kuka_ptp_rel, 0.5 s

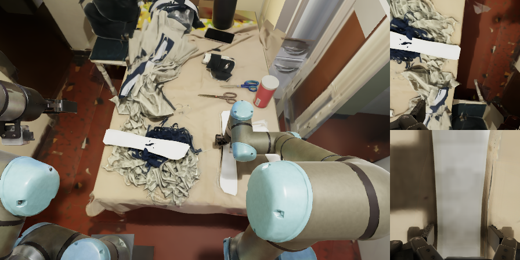R joints 90 -77 129 -142 -91 5, 438 -172 9, 0 0 -100, 8 100 0, 75. L joints 73 -127 112 -104 -82 -14, 371 370 421, 49 1 -87, -1 100 1, 87. Camera 30 8 931, 48 -2 -88, -1 -100 2

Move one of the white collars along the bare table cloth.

R: PTP_REL {A1 -0.14, A2 -1.54, A3 -0.58, A4 2.22, A5 0.22, A6 -0.15}
R: GRIP(87.6)
